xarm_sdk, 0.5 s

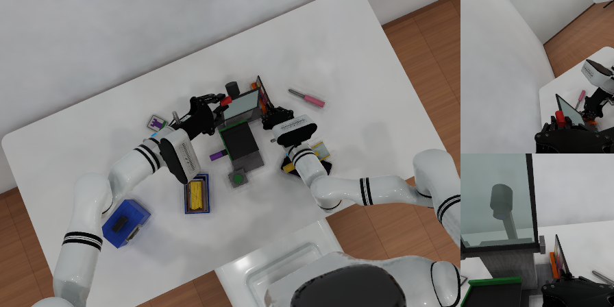R 446 -139 63, 81 -4 -58, -6 -100 -1, 4. L 464 1 292, 28 -86 -43, -78 6 -62, 19. Camera 275 76 1087, 10 -6 -99, -44 -90 1
right.set_servo_cartesian([445.8, -138.7, 62.6, -178.7, -54.5, -4.4])
right.set_gripper_position(53)
left.set_servo_cartesian([464.0, 0.6, 291.6, -124.6, -40.7, -137.9])
left.set_gripper_position(265)

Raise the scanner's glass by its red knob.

right.set_servo_cartesian([445.1, -138.4, 59.9, -178.6, -55.6, -4.4])
right.set_gripper_position(0)
left.set_servo_cartesian([464.1, 0.8, 291.4, -124.6, -40.7, -137.9])
left.set_gripper_position(280)
